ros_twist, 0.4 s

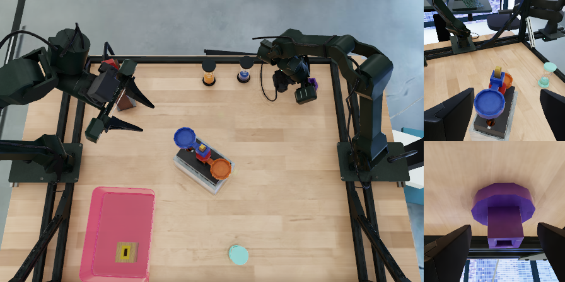R 275 -334 31, 7 -60 -80, 99 10 1, 54. L 28 145 323, -33 -85 -41, -93 37 0, 55. Camera -226 -8 932, 31 0 -95, 0 -100 -1

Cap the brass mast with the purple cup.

right_twist: {linear: {x: 0.002, y: -0.013, z: -0.016}, angular: {x: 0.00, y: 0.00, z: 0.00}}
right_gripper: {position: 0.055}
left_twist: {linear: {x: 0.000, y: 0.000, z: 0.000}, angular: {x: 0.00, y: 0.00, z: 0.00}}
left_gripper: {position: 0.055}
